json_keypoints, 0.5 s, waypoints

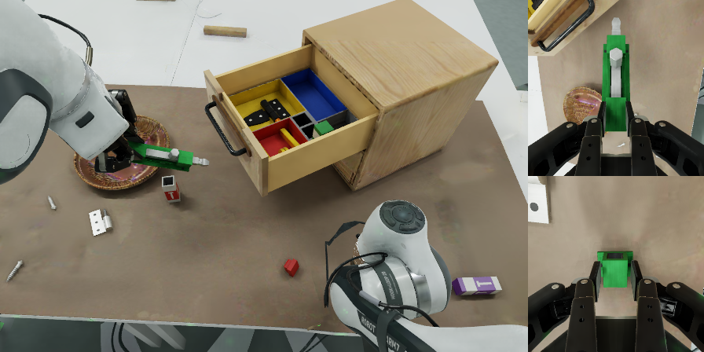R 276 -209 28, 0 0 -100, -99 12 0, 32. L 372 236 394, 33 -8 -94, -94 0 -33, 25. Camera -2 -3 862, 57 3 -82, 5 -100 0
{"right": {"points": [275.8, -207.9, 148.4, 301.8, -211.7, 28.5, 250.1, -205.4, 28.3]}, "left": {"points": [333.2, 245.7, 507.5, 351.3, 235.7, 387.2, 393.5, 235.9, 401.8]}}

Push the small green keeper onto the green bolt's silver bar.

{"right": {"points": [275.3, -208.1, 148.5, 292.1, -210.8, 28.5, 259.1, -206.8, 28.4]}, "left": {"points": [333.5, 245.6, 507.4, 357.0, 235.6, 389.0, 388.2, 235.7, 399.8]}}
